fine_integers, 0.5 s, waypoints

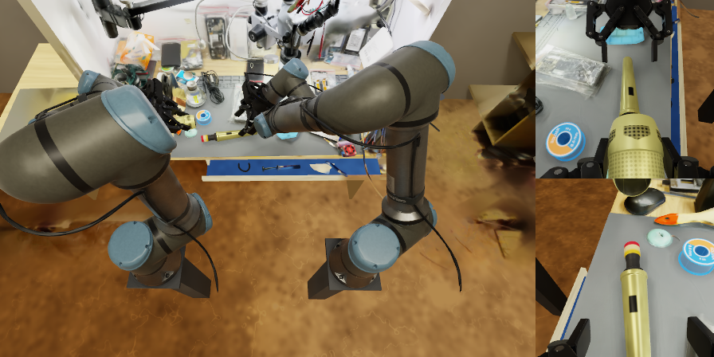R 486 75 75, -15 68 -72, 98 21 -1, 87. L 449 248 137, 15 -69 -71, -98 -21 0, 50. Camera -188 -31 949, 46 -1 -89, 1 -100 1
48560,7521,7486,-15575,-19203,-6215,8709,44889,24762,13738,19619,-15907,8154,5041

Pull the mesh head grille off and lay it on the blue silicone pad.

51244,-7009,13036,-18002,-18013,-6810,8713,44894,24613,13828,19608,-15899,8158,1094
